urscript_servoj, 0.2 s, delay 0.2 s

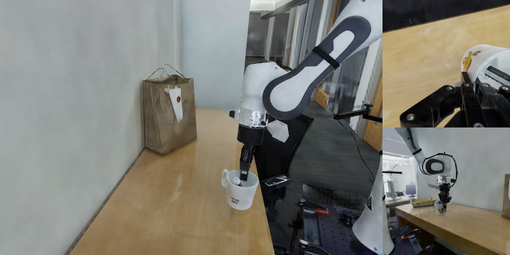R joints 1 -12 1 -156 11 146 -9, 399 31 116, 2 11 -99, -1 99 11, 7. Camera 326 703 529, 33 -87 -36, -93 -36 2
servoj([0.0151, -0.2177, 0.0226, -2.7303, 0.1944, 2.5483, -0.1563])
rq_move(234)

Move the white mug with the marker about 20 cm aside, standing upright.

servoj([-0.0678, -0.0502, -0.1011, -2.6090, 0.1962, 2.5471, -0.3898])
rq_move(255)
